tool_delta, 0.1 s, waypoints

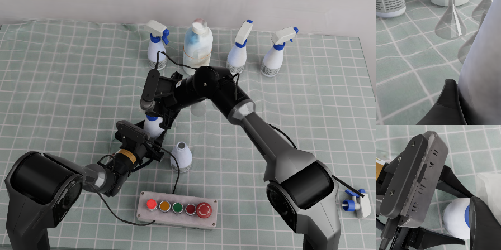R -65 694 390, -63 76 14, 20 -1 98, 26. L -70 818 390, 46 34 82, 87 0 -49, 56. Camera 861, 3 90 44, 100 -3 0

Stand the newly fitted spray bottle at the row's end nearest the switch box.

R499499501501499500519 L500500500500500500490
